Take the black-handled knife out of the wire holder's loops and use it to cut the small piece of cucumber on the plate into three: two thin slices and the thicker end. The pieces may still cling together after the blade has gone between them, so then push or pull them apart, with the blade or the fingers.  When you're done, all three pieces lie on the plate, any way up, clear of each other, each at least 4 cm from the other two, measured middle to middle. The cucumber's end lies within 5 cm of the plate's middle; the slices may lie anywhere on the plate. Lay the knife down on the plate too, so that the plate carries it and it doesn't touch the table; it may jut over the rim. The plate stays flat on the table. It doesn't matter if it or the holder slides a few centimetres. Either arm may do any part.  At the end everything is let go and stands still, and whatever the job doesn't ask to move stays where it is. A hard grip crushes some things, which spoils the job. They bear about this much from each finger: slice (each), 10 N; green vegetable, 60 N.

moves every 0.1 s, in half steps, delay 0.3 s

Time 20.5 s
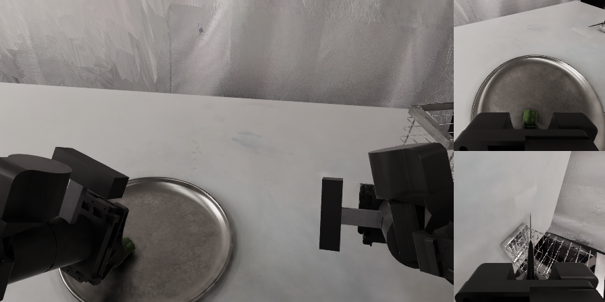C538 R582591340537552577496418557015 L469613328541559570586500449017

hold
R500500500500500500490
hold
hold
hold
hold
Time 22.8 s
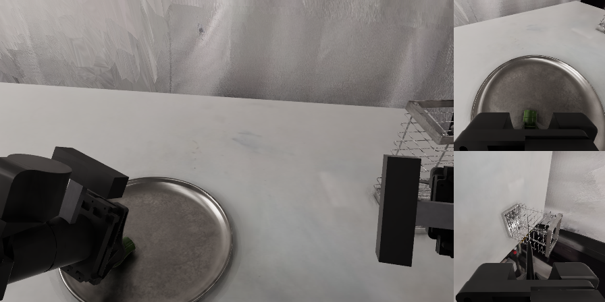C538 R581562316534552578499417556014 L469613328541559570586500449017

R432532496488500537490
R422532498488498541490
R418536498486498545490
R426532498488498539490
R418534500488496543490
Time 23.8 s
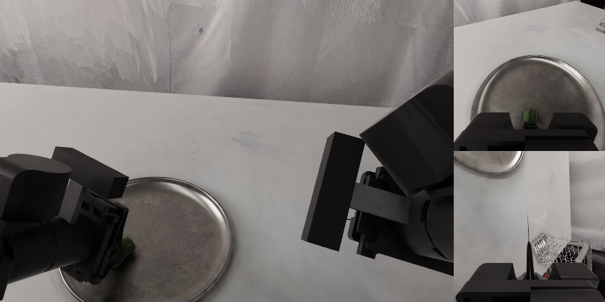C538 R558575313508575565525435572014 L469613328541559570586500449017

R401524509491494548490
R393524508491494550490
R404520507494494546490
R400522507491494548490
R396524507489494550490
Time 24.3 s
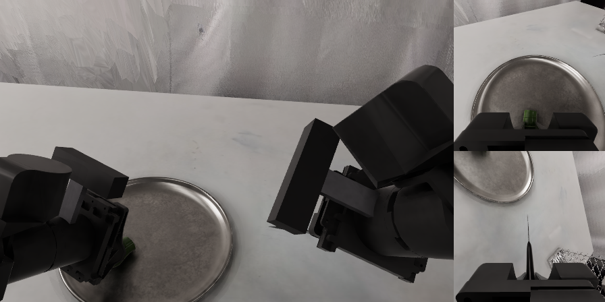C538 R546581312490580559537448577014 L469613328541559570586500449017

R408524505490494544490
R404528503490494546490
R400528501489494550490
R412526499490494544490
R412528497488494543490
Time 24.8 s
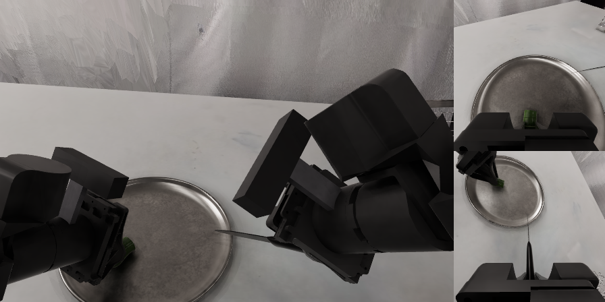C538 R532586313470580552546464581014 L469613328541559570586500449017

R412524497490494544490
R414522499490494542490
R434516499494494532490
R440510499496494530490
R446508499497496528490
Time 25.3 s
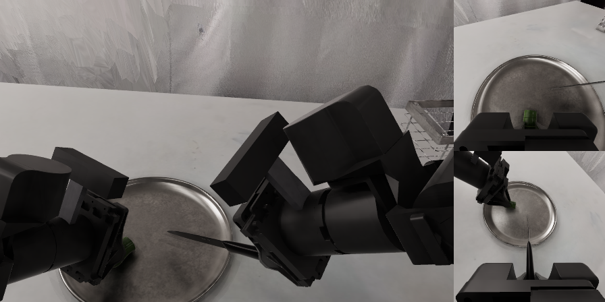C538 R519591313453575546551481584014 L469613328541559570586500449017

R448510497497496526490
R454512496495496522490
R460510494497496520490
R464508496497496518490
R466508496497496518490
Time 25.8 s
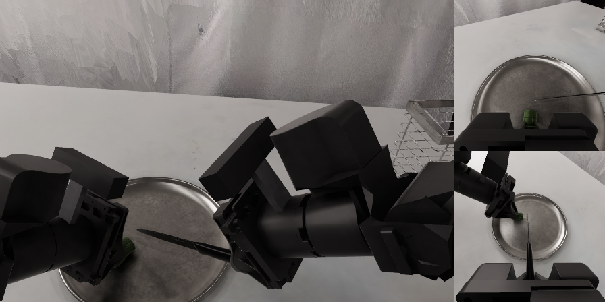C538 R510594313442570542552492585014 L469613328541559570586500449017

R468510494497496516490
R470510494497496516490
R476508495499496512490
R482506493499496510490
R486504493500496508490
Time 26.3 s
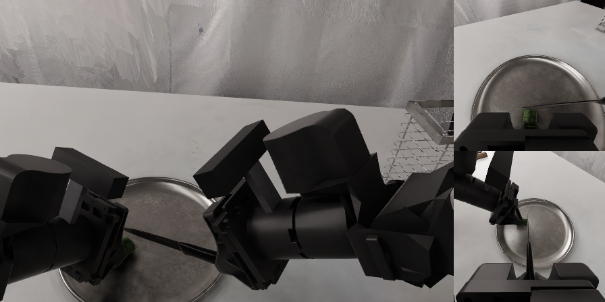C538 R506595313437566540552498585014 L469613328541559570586500449017

R488506493500496506490
R490506493
R490506493
R492506494
R494504496
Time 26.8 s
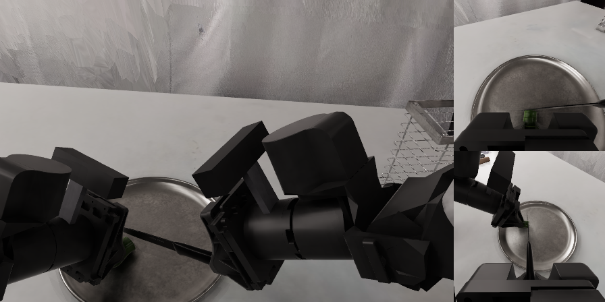C538 R505595313435564540552500586014 L469613328541559570586500449017

hold
hold
hold
hold
hold
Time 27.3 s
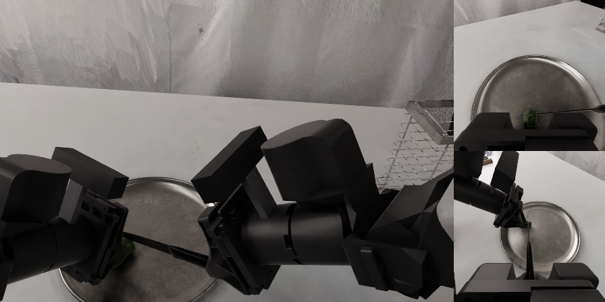C538 R503596313433563539551501586014 L469613328541559570586500449017

hold
R488508495494510504490
R478514491489516509490
R472516491489520511490
R482516499494518508490
R492514508498514506490
R497510512502510504490
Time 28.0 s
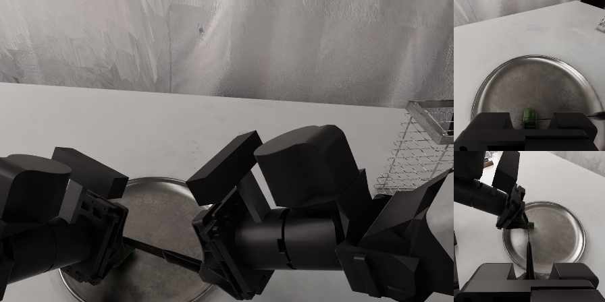C538 R502597311432563538551504586014 L469613328541559570586500449017

R499512510502506502490
R499512510504504502490
R499512510
R502514508
R504510508
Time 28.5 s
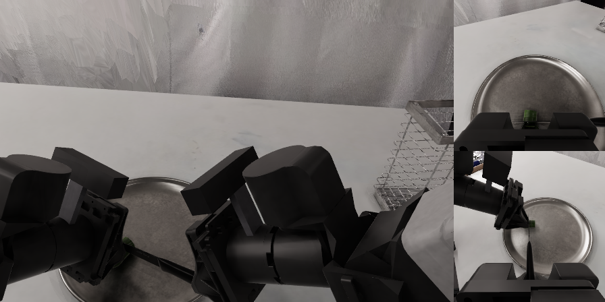C538 R499601310432563539556509582014 L469613328541559570586500449017

R506508506
R506506504
R508504504
R506504504
R508504504
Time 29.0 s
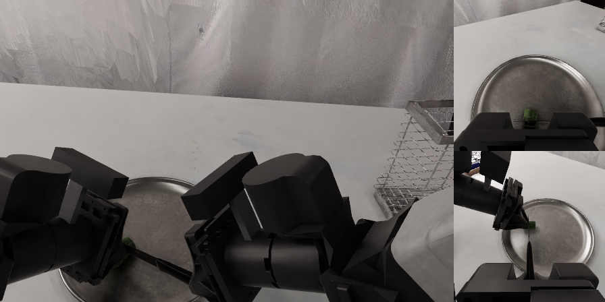C538 R499603310431561540556509582014 L469613328541559570586500449017

R508504504
R506504504
R506504504
R506504504
R506504504
R504504500
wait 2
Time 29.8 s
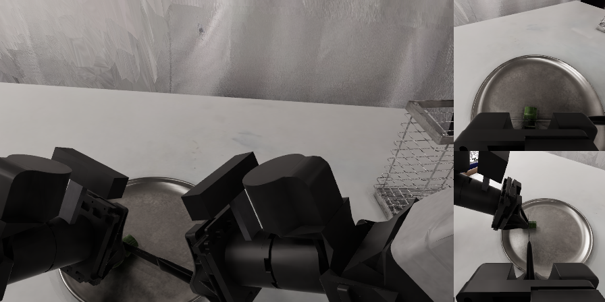C538 R499603311432561541557508582014 L469613328541559570586500449017

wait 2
R500508498
R500516496
R502524496
R500522496
R498506500
R500496500
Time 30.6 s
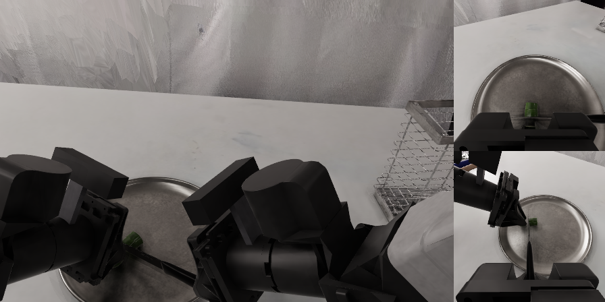C538 R500605311434562541558508581014 L469613328541559570586500449017

R500492500
R498492500
R498488504502502504490
R498488506502504504490
R501488514502512504490
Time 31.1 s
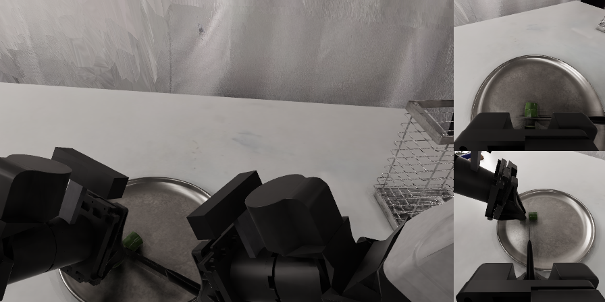C538 R502609309434563541558508581014 L469613328541559570586500449017

R505486518502516504490
R511486527504526504490 L502492500
R516486531504532502490 L504484502
R515486529504530502490 L518486507
R509484524506522504490 L533490514
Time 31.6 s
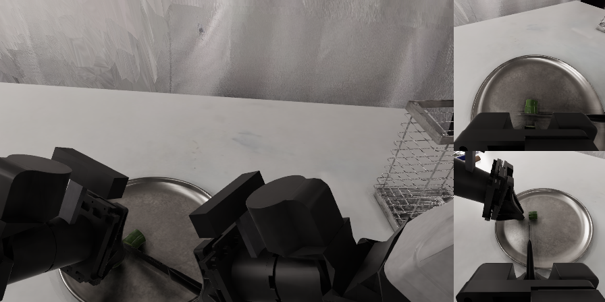C538 R502609310435563542560509579014 L469613328541559570586500449017

R503480516504512504490 L543494520
R499476512504506504490 L549498521
R495454510504504504490 L545506518
R496434508504502504490 L543508516496496500500
R493416510506502506490 L531516514496494500500
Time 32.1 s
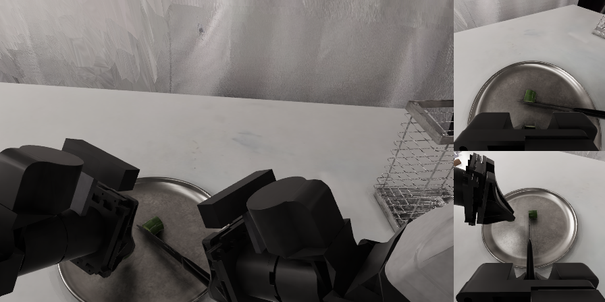C538 R505609313442564551571508570014 L474610330542558570586501448017

R489408513506502506490 L520524509496494500500
R489430513504502504490 L510520507
R493456510 L508510508
R498480506 L511498511502498498524
R500488504 L511498511502500498524
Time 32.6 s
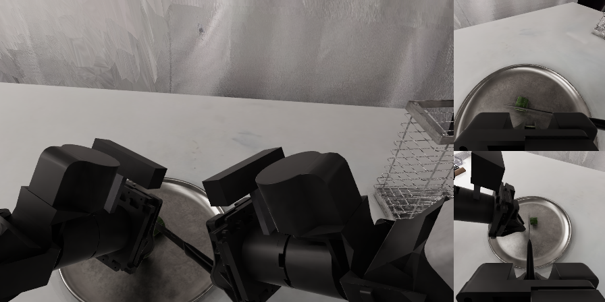C538 R505599313442562552571508570014 L479612332541560569586501449017

R494482508 L511498511502500498515
R491478512504502504490 L512498509
R489476511506502504490 L510498509
R489478511506502506490 L508498506
R492482508504500504490 L504498504
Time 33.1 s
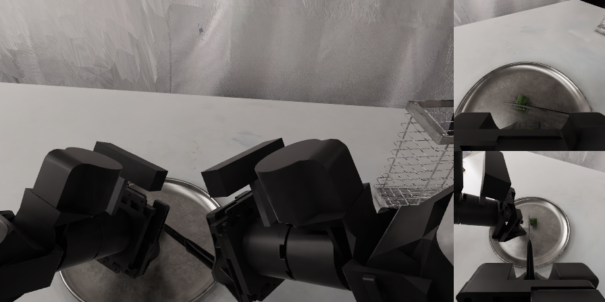C538 R506598312443564551571508570014 L479613332540560569586501450041

R496490504
R496496502
L498484496
L496466494
L494454496
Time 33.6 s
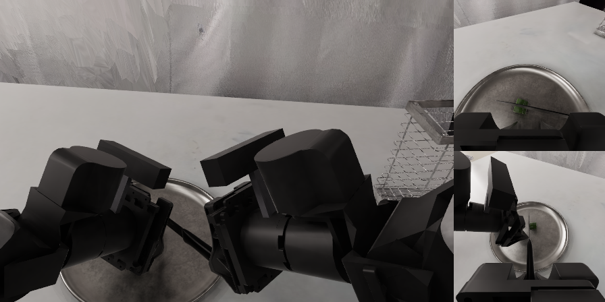C538 R505596314442562553572508569014 L481613333540559570586500450040

L490446497500502500500
L482466503498514502500
L474490503494524504500
L470508500492528506500
L478512497494530506500
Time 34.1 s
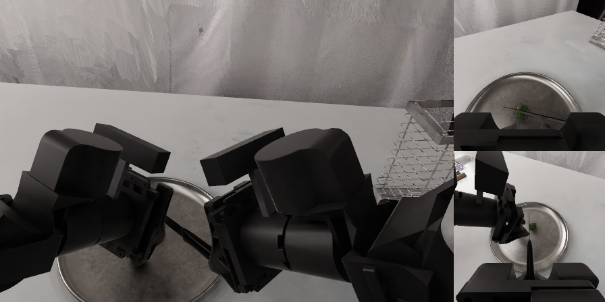C538 R504595314442562553572508569014 L481605334542556571586500449040

L490510493496532506500
L492510496496532504500
L490514495494530504500
L488514497494528504500
L492514492494524504500
